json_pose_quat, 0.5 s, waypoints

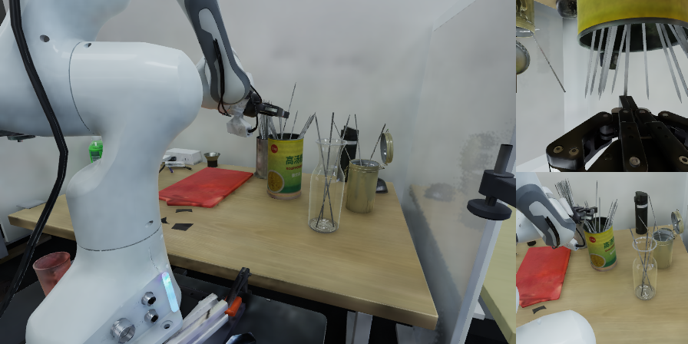R 644 3 290, 79 -54 -28, 56 83 -1, 3. Camera -218 -335 386, 85 43 -31, 45 -89 0
{"arm": {"position": [0.644, 0.003, 0.290], "rotation": [0.571, 0.232, 0.767, -0.176], "gripper": 0.003}}

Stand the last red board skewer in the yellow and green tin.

{"arm": {"position": [0.656, 0.004, 0.272], "rotation": [0.588, 0.235, 0.751, -0.185], "gripper": 0.000}}
